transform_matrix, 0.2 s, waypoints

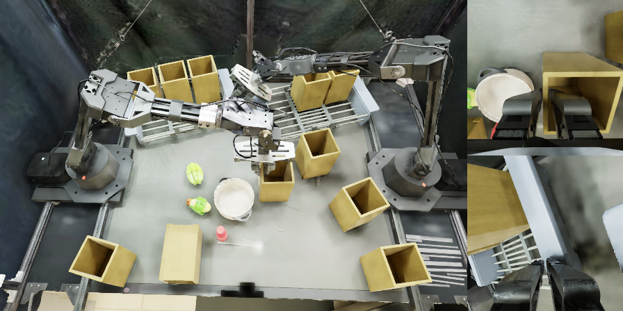R 252 54 95, 14 62 -77, -14 -76 -64, 2. L -29 -36 115, 0 -2 -100, 4 -100 2, 6. Camera -380 9 831, 49 4 -87, 4 -100 -3
right matrix: 0.981 -0.136 0.137 0.252 -0.192 -0.758 0.624 0.054 0.019 -0.638 -0.769 0.095; gripper: 0.002
left matrix: 0.999 0.043 -0.001 -0.029 0.042 -0.999 -0.022 -0.036 -0.002 0.022 -1.000 0.115; gripper: 0.006

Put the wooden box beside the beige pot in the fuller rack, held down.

right matrix: 0.983 -0.147 0.111 0.248 -0.185 -0.790 0.585 0.044 0.002 -0.596 -0.803 0.073; gripper: 0.003
left matrix: 0.999 0.042 -0.001 -0.028 0.042 -0.999 -0.013 -0.040 -0.001 0.013 -1.000 0.121; gripper: 0.000
